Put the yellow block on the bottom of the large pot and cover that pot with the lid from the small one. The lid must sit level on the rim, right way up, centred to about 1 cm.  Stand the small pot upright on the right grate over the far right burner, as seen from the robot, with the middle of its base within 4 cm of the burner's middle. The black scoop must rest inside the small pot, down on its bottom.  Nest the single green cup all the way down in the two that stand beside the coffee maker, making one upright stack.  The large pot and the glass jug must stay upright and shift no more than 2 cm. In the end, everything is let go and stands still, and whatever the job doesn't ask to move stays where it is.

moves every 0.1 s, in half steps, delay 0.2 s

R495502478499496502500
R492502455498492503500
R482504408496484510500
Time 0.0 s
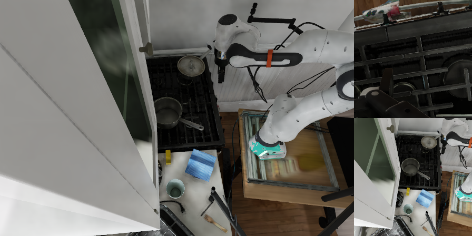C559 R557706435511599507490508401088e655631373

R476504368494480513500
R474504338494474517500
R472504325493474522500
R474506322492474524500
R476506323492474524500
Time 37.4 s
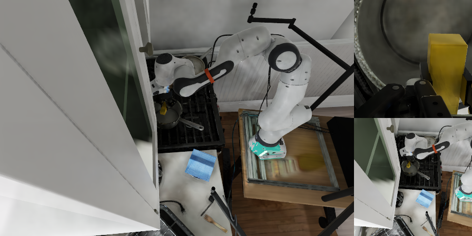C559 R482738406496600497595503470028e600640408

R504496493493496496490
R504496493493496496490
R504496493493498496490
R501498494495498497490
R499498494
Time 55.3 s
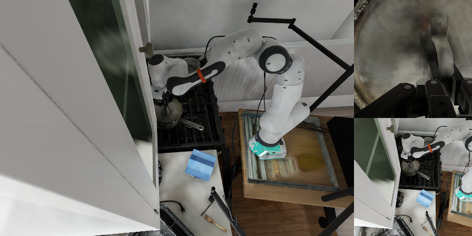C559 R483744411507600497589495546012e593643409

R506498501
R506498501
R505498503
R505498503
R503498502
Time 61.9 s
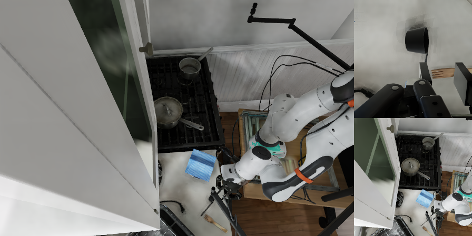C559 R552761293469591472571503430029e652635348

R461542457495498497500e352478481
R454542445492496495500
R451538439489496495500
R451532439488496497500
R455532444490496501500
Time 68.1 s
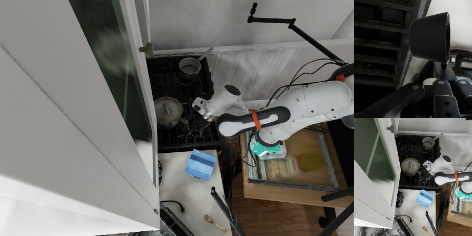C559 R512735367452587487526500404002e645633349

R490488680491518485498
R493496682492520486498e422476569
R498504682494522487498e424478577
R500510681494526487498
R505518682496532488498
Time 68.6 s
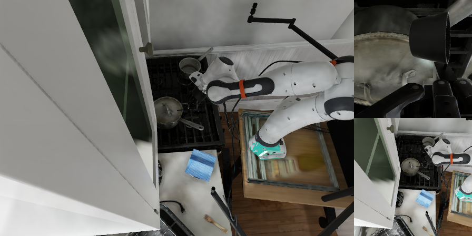C559 R512731402456589489513494401002e636629356

R508522681497534489498
R509524682499536490498
R509526687503538492498
R509528690503540492498
R509530690503540492498
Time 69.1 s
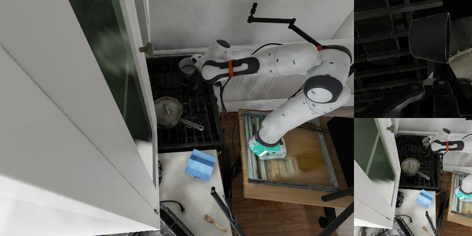C559 R515733436459591498492494401002e625627369

R509530690503540492498
R508530691504540493498
R507530690503540495498
R506530687503540495498
R504528667502534497498
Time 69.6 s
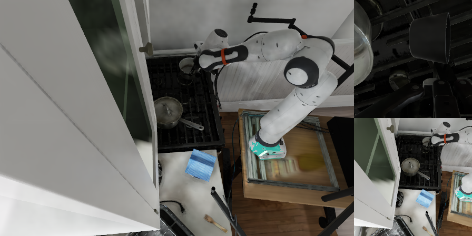C559 R519737471464593511467499406002e616629386

R503526650502530497498
R501520616500524496498
R498516591499518497498e467528553
R496510556499512497498e475520532
R494506529499506497498
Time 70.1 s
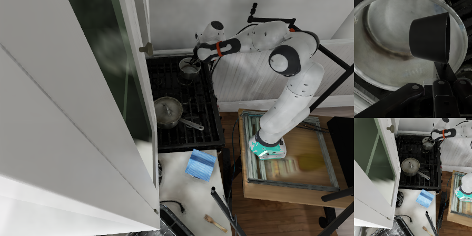C559 R522741498469593520450502414002e610634402

R492504509
R495504504
R500504504
R501504506
R502504504
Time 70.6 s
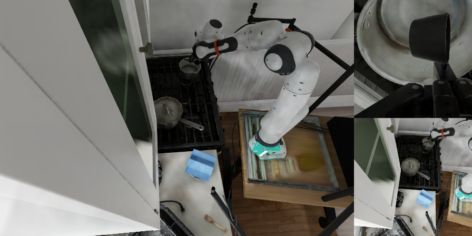C559 R521742503470593522447502415002e608635405

R502504501
hold
hold
hold
hold
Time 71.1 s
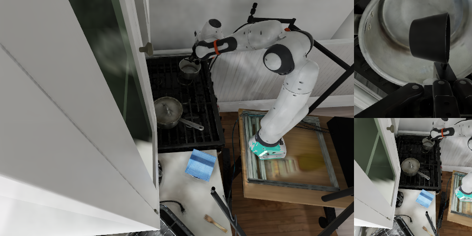C559 R521742503471593521446502416002e607636405

hold
R497518505
R494536513
R489564521
R484586530
R484594530
R485596524
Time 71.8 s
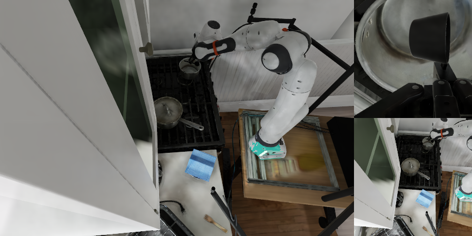C559 R521747504472594519446501416002e606638408

R488590519
R491582515
R493566512505498503498
R493552512505498503498
R494528510505498503498
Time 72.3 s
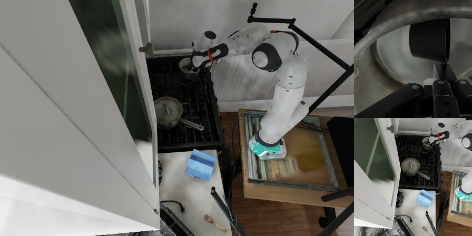C559 R520765506473594519445501416002e601644416

R494512510505496503498
R495500508505496503498
R497500505505496503498
R497502505505496503498
R497502505505496503498
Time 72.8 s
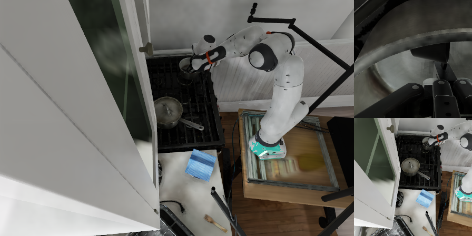C559 R519770507472594519445501417002e599647419

hold
hold
hold
R502500497
R503500495
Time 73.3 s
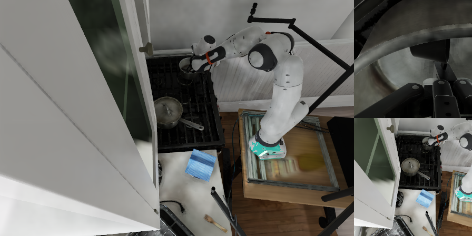C559 R519770508471593521447503416002e599647419

R503500495
R503500495
R505500496
R505498496498500499531
R504498498498500499531
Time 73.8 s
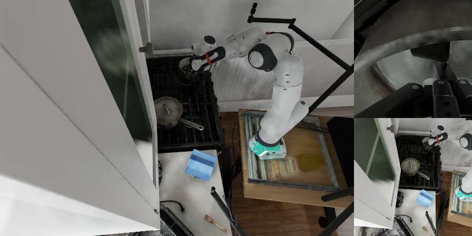C559 R519770508471593521446502416002e599647419

R504496498498500499528
R503494499500500500519
R501470498500500500510
R501448498
R500404496
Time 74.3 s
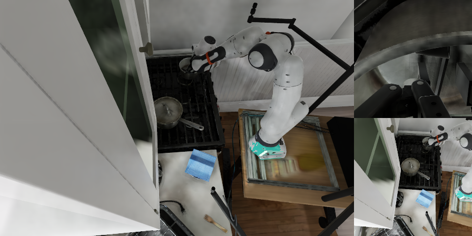C559 R519770507471593521446502416032e599647419

R503370495
R514366497491510499500
R524374499484518499500
R550416507468540502500
R568454516457558501500
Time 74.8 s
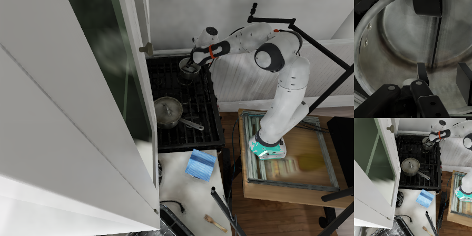C559 R519754507470593521446501416033e603641413

R581486525447570502500
R584500531444578503500
R574504532447572502500
R561504531452566501500
R540506527464552501500
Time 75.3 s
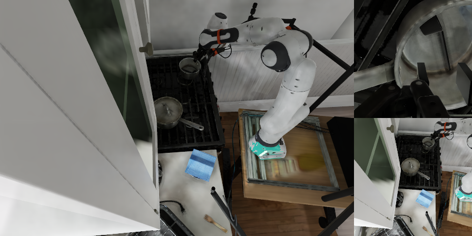C559 R534745508472596504421479443033e609638411

R525506525471540501500
R507506519481526500500
R499504516488516497500
R494502513492512497500
R494502513495508497500
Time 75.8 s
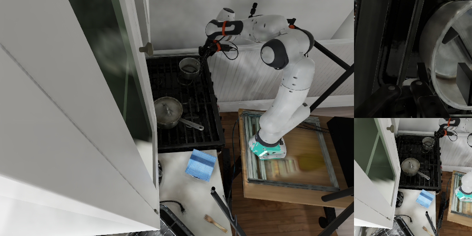C559 R542746511470595493410469469033e610640414

R495502511495508497500
R495502511495506497500
R495502511497506498500
R498504511
R499504506
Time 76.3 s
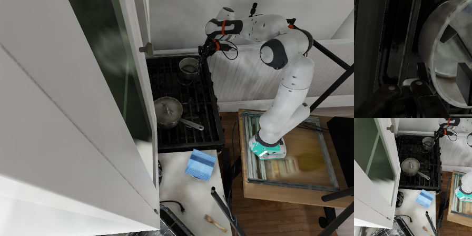C559 R542746511470595492409468473033e610640415

hold
hold
hold
R504498498
R504498498
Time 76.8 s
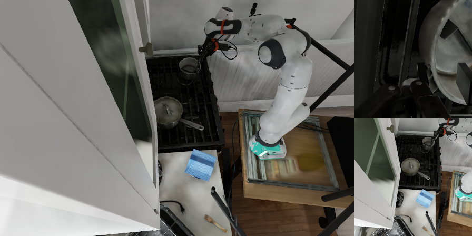C559 R541746512470595492408469475033e609641417

R506498499
R504498498
R504498498
R504498498
R504498498
R499514494
R496528491
R490548489
R486562489
R480570495
R478572498
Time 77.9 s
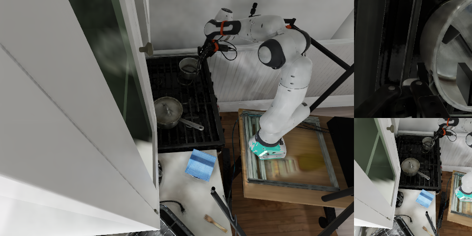C559 R541749511471595491408469475033e609642417

R478564501
R480554502
R483536504
R486522503
R488512504
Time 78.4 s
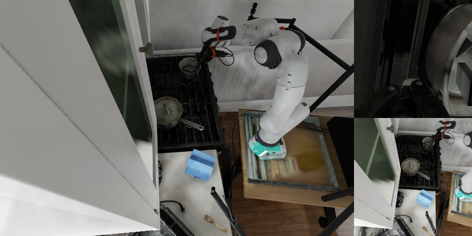C559 R539759510472596490408471475033e606644420

R490508505
R490508505
R491508504
R492508502
R494508499
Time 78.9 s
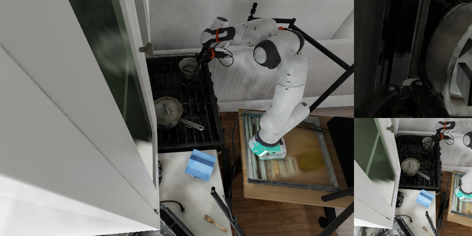C559 R538760510472596491408471474033e606645420

R497504501
hold
hold
hold
hold
